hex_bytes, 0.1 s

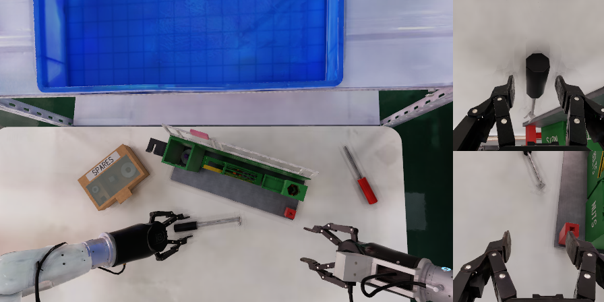R 102 751 -140, -74 67 10, 13 0 99, 61. L -203 854 -119, 55 83 9, -15 0 99, 46. Camera 870, -11 99 11, 99 11 0

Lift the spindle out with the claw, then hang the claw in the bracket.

8008008008008008005847FC7FD807800800800834
